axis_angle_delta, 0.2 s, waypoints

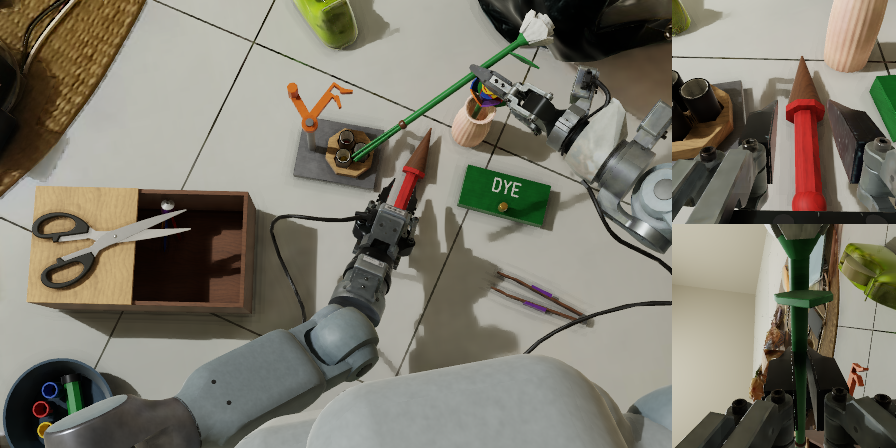R 470 -194 311, 74 64 -19, -1 -28 -96, 9. L 381 -96 78, 75 -45 -47, -51 -86 0, 32. Camera 115 53 1435, 16 -3 -99, -17 -99 0

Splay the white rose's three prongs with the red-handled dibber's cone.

right position: 0.0 0.0 0.0; rotation: 0.41 -0.74 -0.54 0.1; gripper: 0.0
left position: 0.3 -1.0 -0.9; rotation: 0.44 -0.78 -0.44 0.7; gripper: 3.2
